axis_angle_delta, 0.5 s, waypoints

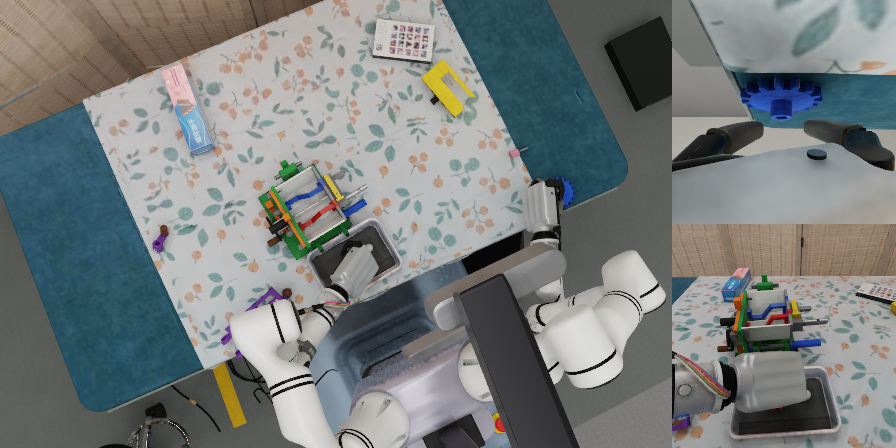R 224 -479 40, 1 -77 -64, 100 2 0, 32, tips -11 70 130, -10 125 137, -17 87 82, -34 86 77, -53 91 74. L 291 22 30, 34 8 -94, 22 -97 -1, 19, tips -5 73 133, -4 117 140, 7 85 85, 25 87 81, 44 93 78. Camera 255 77 1385, 10 -5 -99, -44 -90 0

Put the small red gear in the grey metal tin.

right position: 0.0 0.0 0.0; rotation: -0.32 -0.78 0.53 0.1; gripper: 3.8; thumb: 0.0 0.0 0.0; index: 0.0 0.0 0.0; middle: 0.0 0.0 0.0
left position: 0.3 -0.1 -0.5; rotation: -0.67 -0.66 0.35 0.2; gripper: 0.0; thumb: 0.0 0.0 0.0; middle: 0.0 0.0 0.0; little: 0.0 0.0 0.0
